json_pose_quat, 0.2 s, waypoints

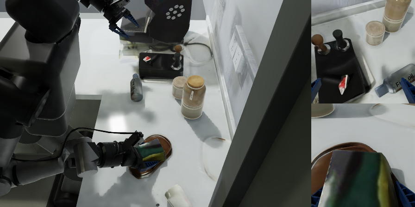R 343 -108 21, 77 40 -50, 46 -89 0, 87. L 242 416 260, 75 -31 -58, -38 -93 0, 101. Camera 373 -691 912, -1 70 -72, 100 2 0
{"right": {"position": [0.343, -0.108, 0.021], "rotation": [0.119, -0.842, -0.204, -0.485], "gripper": 0.087}, "left": {"position": [0.242, 0.416, 0.260], "rotation": [0.087, 0.873, -0.171, 0.448], "gripper": 0.101}}

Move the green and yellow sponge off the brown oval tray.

{"right": {"position": [0.343, -0.107, 0.022], "rotation": [0.120, -0.842, -0.208, -0.484], "gripper": 0.067}}
